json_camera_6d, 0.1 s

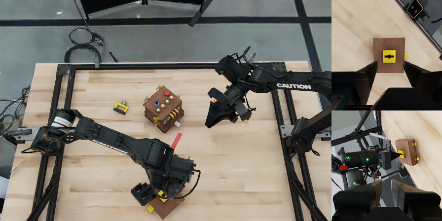R 141 43 888, -65 76 -2, 42 38 82, 14. L -14 259 903, 7 65 75, -74 54 -40, 59. Camera 1022, -1 -42 -91
{"right": {"position": [0.141, 0.043, 0.888], "rotation": [-0.632, -0.527, 0.568, 0.421, 0.382, 0.823], "gripper": 0.014}, "left": {"position": [-0.014, 0.259, 0.903], "rotation": [0.669, 0.528, -0.524, -0.740, 0.541, -0.400], "gripper": 0.059}}

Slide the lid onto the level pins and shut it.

{"right": {"position": [0.141, 0.043, 0.888], "rotation": [-0.633, -0.527, 0.568, 0.421, 0.381, 0.823], "gripper": 0.014}, "left": {"position": [-0.015, 0.260, 0.902], "rotation": [0.663, 0.533, -0.526, -0.746, 0.531, -0.402], "gripper": 0.059}}
